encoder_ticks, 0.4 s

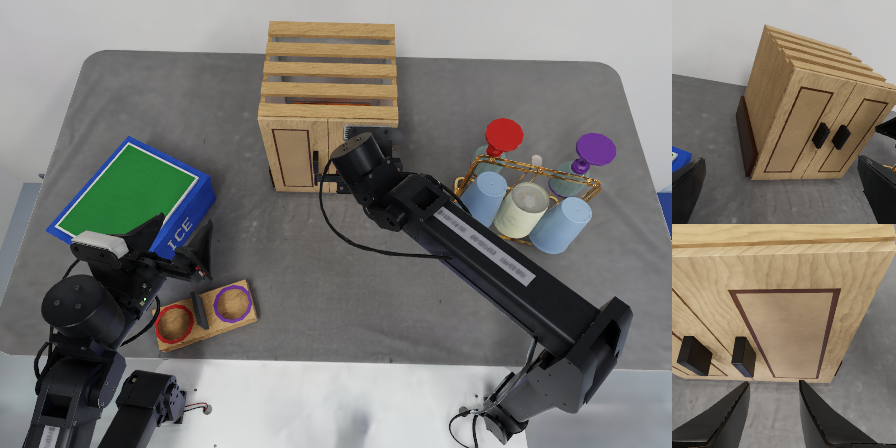R joints 44 98 90 -40 26 33, 390 -42 215, 71 9 -70, 4 -100 -8, 29. L joints -7 27 38 -20 13 -18, 246 228 282, 92 -34 -21, -26 -91 33, 90. Camera 1 1 855, 40 0 -92, 2 -100 1
2548,3161,3076,1590,2341,2424,29,1970,2360,2476,1816,2195,1848,90

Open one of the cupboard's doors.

2562,3324,3240,1506,2365,2459,28,1970,2360,2476,1816,2195,1848,90
